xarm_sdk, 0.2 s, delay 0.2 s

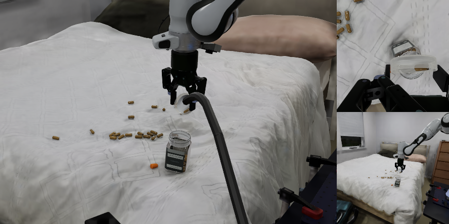R 585 -55 193, 3 -1 -100, -100 8 -3, 66. Camera -73 971 687, 52 -76 -39, -82 -57 0
arm.set_servo_cartesian([584.9, -55.0, 193.4, -178.3, -0.2, -94.6])
arm.set_gripper_position(640)

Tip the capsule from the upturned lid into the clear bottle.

arm.set_servo_cartesian([568.5, -51.0, 183.5, -180.0, 1.5, -95.2])
arm.set_gripper_position(252)
